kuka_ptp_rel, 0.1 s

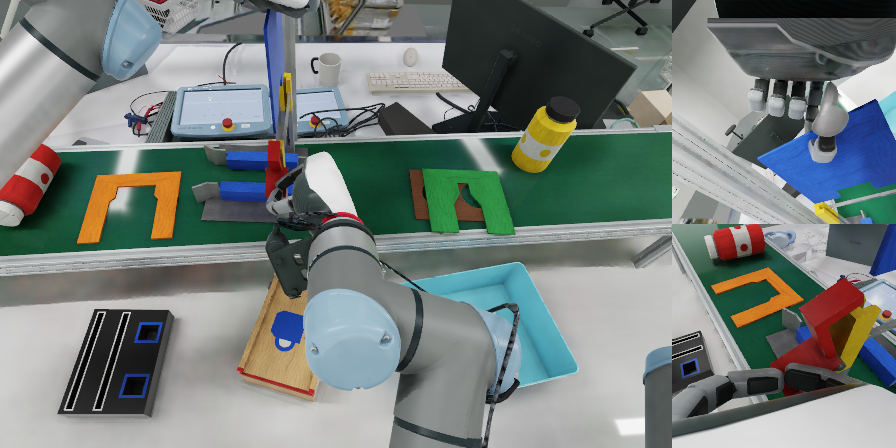R joints 25 -46 114 -98 -314 -193, 578 65 334, 42 77 -48, 88 -47 0, 0, tips -24 112 197, -22 128 202, -33 93 138, -54 91 136, -77 93 132. L joints -69 -154 -83 -150 219 -37, 721 61 550, 50 7 -86, 3 -100 -6, 3, tips 4 119 189, 7 138 192, 21 107 130, 41 110 127, 63 116 119. Camera 182 11 825, 56 -6 -83, -4 -100 5

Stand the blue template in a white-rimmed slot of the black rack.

R: PTP_REL {A1 0.11, A2 0.20, A3 0.26, A4 -0.44, A5 0.10, A6 -0.07}
L: GRIP(0.0)
